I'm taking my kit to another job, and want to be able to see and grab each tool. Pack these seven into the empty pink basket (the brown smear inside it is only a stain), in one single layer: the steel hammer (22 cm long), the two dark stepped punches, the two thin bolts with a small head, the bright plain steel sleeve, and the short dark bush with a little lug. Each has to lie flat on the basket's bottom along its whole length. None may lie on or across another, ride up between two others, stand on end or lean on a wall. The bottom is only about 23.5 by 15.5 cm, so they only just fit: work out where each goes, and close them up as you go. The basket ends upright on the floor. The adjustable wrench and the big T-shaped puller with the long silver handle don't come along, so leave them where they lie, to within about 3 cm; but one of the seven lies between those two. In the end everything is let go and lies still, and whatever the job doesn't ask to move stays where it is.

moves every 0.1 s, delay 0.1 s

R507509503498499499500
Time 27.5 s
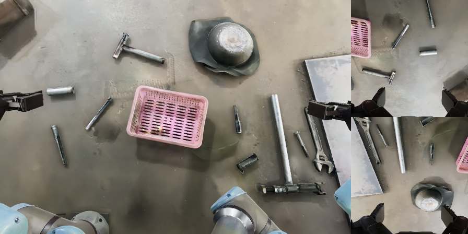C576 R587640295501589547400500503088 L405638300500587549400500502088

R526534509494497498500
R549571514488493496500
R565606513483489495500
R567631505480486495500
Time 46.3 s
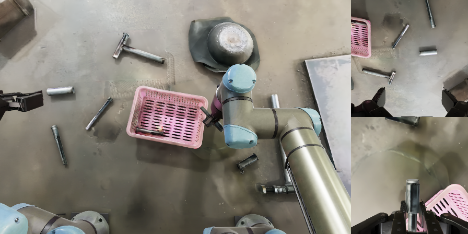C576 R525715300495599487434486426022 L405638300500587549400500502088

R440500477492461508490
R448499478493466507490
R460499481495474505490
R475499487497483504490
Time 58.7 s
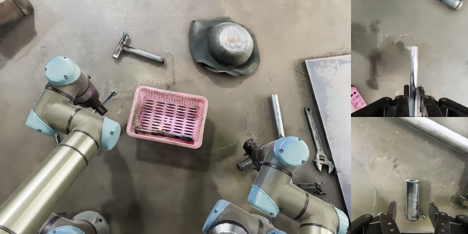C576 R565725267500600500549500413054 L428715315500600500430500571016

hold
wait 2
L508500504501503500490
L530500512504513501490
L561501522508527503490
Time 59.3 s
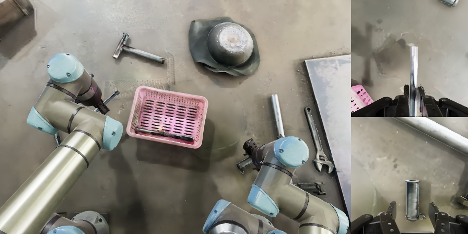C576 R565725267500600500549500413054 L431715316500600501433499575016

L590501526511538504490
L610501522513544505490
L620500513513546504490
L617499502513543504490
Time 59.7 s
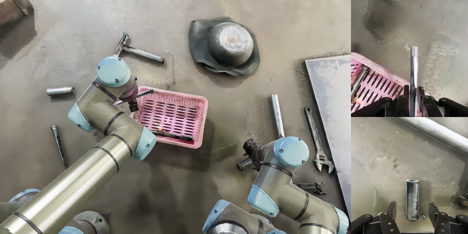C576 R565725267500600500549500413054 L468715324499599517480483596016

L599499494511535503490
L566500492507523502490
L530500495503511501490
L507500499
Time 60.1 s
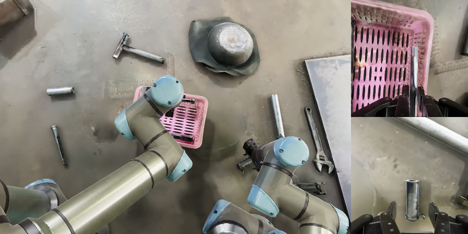C576 R565725267500600500549500413054 L495715322504596526513473595016

hold
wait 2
L501506500
L501512501
L501517501
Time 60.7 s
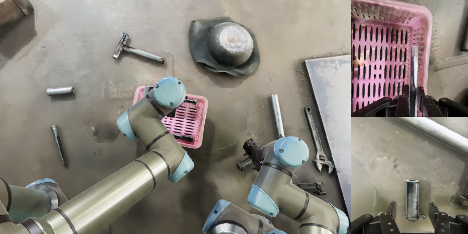C576 R565725267500600500549500413054 L495716322504596527513473595016

L500518501
L500518500
L500518500500501500490
L501517501
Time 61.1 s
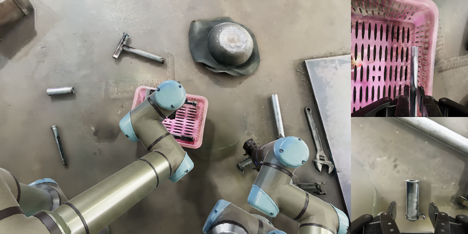C576 R565725267500600500549500413054 L496722323504596527513473595016

L501514501
L500514500
L499515499
L499518500
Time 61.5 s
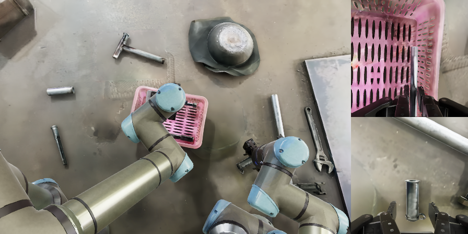C576 R565725267500600500549500413054 L496727323504596527514473595016

L500518500
L500518500
L499513500
L500511500
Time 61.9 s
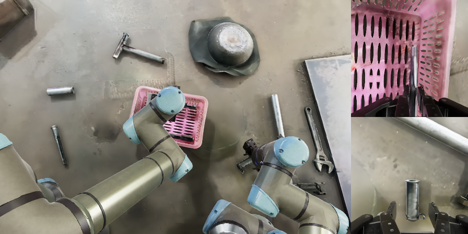C576 R565725267500600500549500413054 L496733323504596527514473595016

L500509500
L499509499
L499507499
L499505500
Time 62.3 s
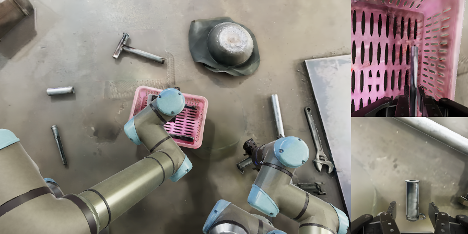C576 R565725267500600500549500413054 L496735323504596527514473595016

L500503500
L500501500500500500514
L500501500500500500505
L500501500500500500505
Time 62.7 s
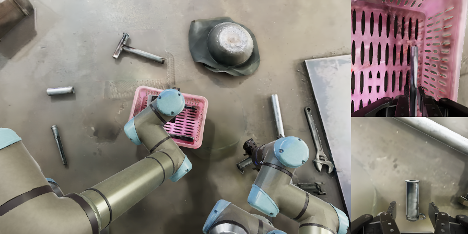C576 R565725267500600500549500413054 L496736323504596527514473595022

hold
L500500500
hold
L499491497
L499482495
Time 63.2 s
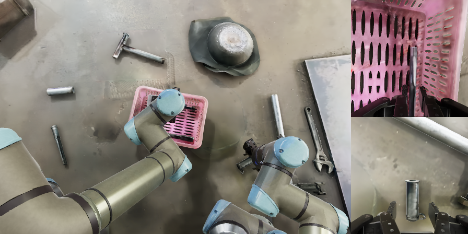C576 R565725267500600500549500413054 L496735322504596527514473595021

L499463494
L499452496
L492444499494500501528
L483447501488500502528
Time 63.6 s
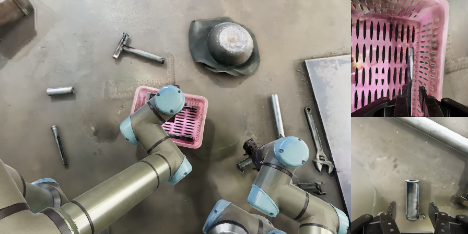C576 R565725267500600500549500413054 L494719321503597523515477596027

L485466502489500501527
L494485501496500500515
hold
hold
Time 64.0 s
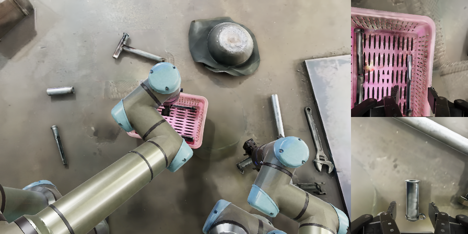C576 R565725267500600500549500413054 L491713321502599516515484598049

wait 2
L493500504
L475503516499499501500
L447506531497497502500
L418510543496494502500
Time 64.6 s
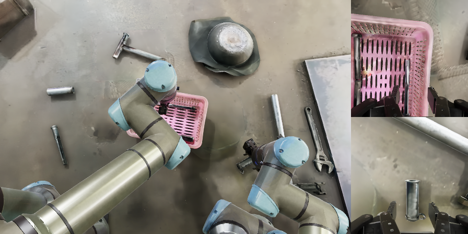C576 R565725267500600500549500413054 L483713326501599515514485598048

L394513546495493502500
L375515543494492502500
L362516534493492501500
L356516522494492500500
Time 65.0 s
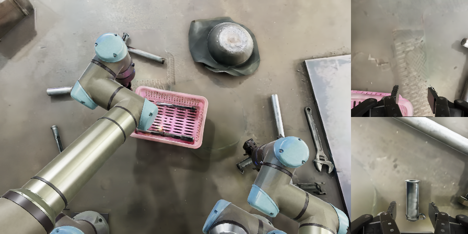C576 R565725267500600500549500413054 L434719343498600507503493600048

L358516508494492499500
L370515496495493499500
L388513488496493498500
L414511485497495498500
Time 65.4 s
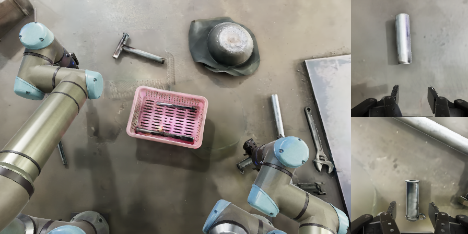C576 R565725267500600500549500413054 L388724341499600501494499600048

L446507489498497498500
L477504494
L494501499
hold
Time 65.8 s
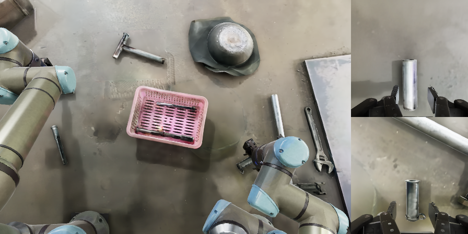C576 R565725267500600500549500413054 L379725339500600500492500600048

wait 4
L501506499
L501512498500499500500
L502517497
L502517497500498500500
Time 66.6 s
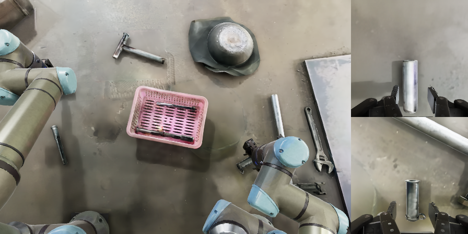C576 R565725267500600500549500413054 L379729339500600500491500600048

L502517497
L502511498
L502510499
L501510500
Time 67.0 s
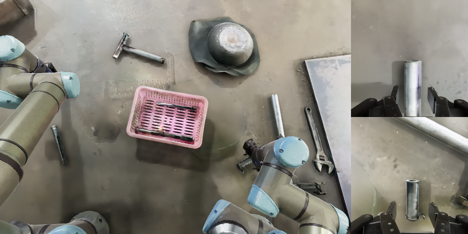C576 R565725267500600500549500413054 L379733338500600500490500600048

L501513500
L501511500
L501508499
L500506500
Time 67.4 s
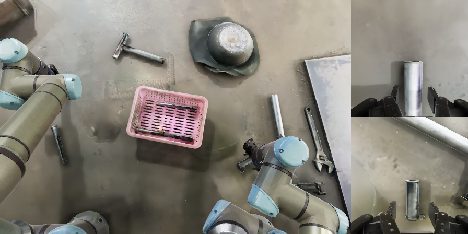C576 R565725267500600500549500413054 L379737338500600500490500600048

L500504500
L500503500
L501500500500500500460
L501500500500500500460
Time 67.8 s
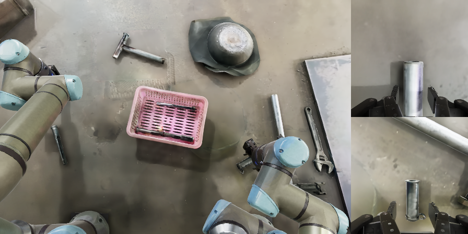C576 R565725267500600500549500413054 L379738338500600500490500600048

L501500500500500500460
L500500500500500500468
L500499500500500500470
L500499500500500500470
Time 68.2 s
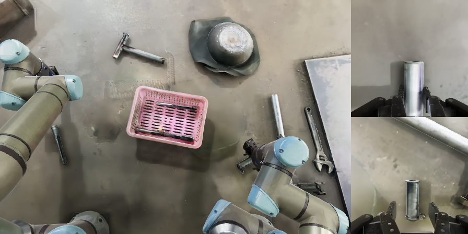C576 R565725267500600500549500413054 L379738338500600500490500600030

L500499500500500500470
hold
L500488500
L500478500
L507461499500503500490
L514452496500506500490
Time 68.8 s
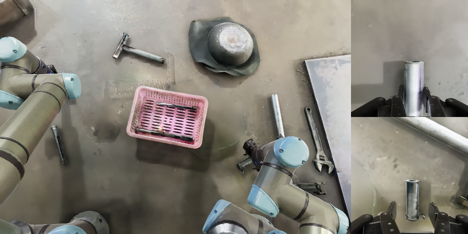C576 R565725267500600500549500413054 L380731338500600500491500600030

L527449493500513500490
L534453490501516500490
L526473493500512500490
L511488496500505500490
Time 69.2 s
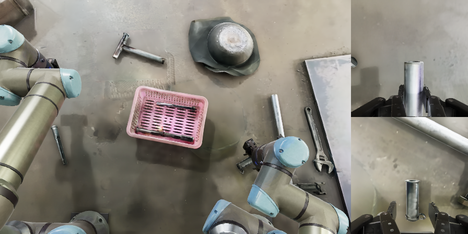C576 R565725267500600500549500413054 L390714335501600500507500600030

hold
hold
hold
L508501501
L531501504498501499490
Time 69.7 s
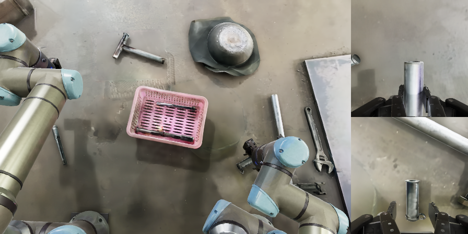C576 R565725267500600500549500413054 L391715335500600500508500600030

L565502506496503498490
L599502504492504497490
L624502495490505497490
L640502483488505498490
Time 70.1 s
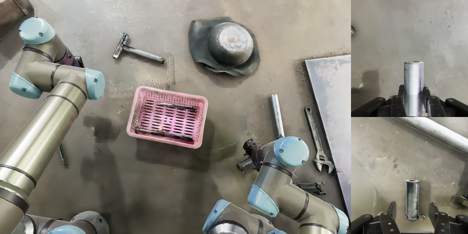C576 R565725267500600500549500413054 L422715336503600491512508599030

L646501466488506500490
L644500451487506503490
L634499439488506504490
L617499433489506506490
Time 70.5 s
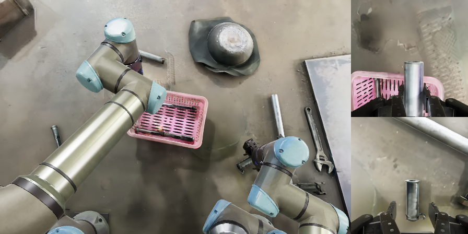C576 R565725267500600500549500413054 L474715320500597476519524595030

L595499434491505506490
L570498444493504506490
L542499463496502503490
L518500483
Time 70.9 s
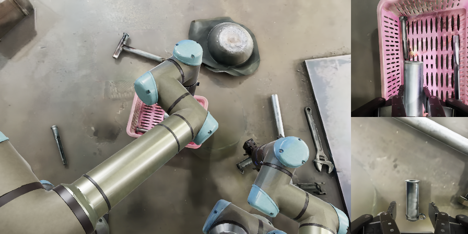C576 R565725267500600500549500413054 L502714300492594467522534591030

L504501496
hold
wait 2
L500506500
L500512500
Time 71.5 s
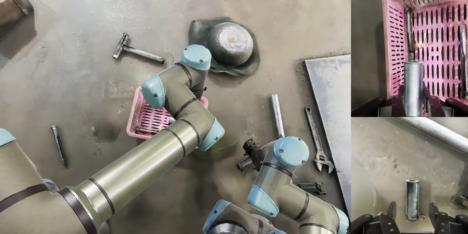C576 R565725267500600500549500413054 L503715299492594467522534591030

L500517500
L500517500
L500517499
L500517499
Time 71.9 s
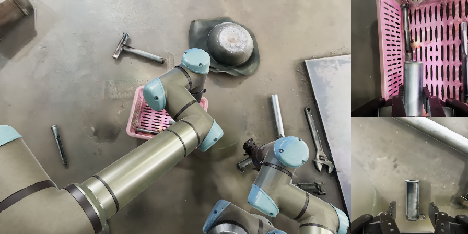C576 R565725267500600500549500413054 L503721299492594467522534591030

L501515499
L501514500
L500515500
L500517499
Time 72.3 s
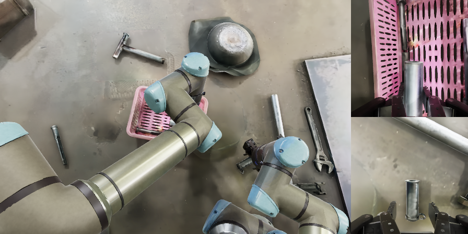C576 R565725267500600500549500413054 L503727299492594467522534591030

L500518499
L500517499
L500512500
L500510500
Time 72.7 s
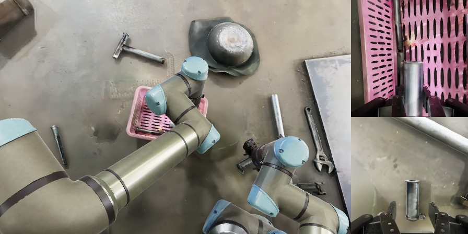C576 R565725267500600500549500413054 L503732299492594467522534591030

L500509500
L499508499
L499506499
L500504500
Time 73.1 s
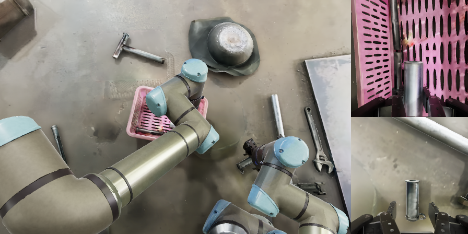C576 R565725267500600500549500413054 L503734299492594467522534591030

L500503500
L500501500500500501514
L500500500500500500505
L500500500500500500505
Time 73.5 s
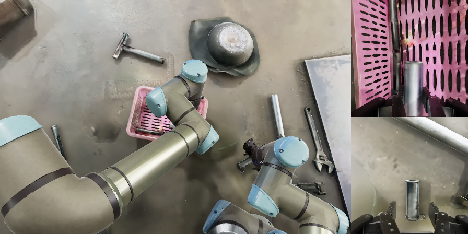C576 R565725267500600500549500413054 L503735299492594467522534591035

hold
L499499500
hold
L500490503
